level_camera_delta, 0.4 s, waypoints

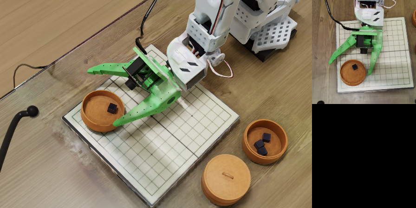R -56 508 248, -76 19 -62, 63 -2 -78, 76. Camera 567, 0 89 45, 100 0 0

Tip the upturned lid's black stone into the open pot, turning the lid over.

R498499502501501501501
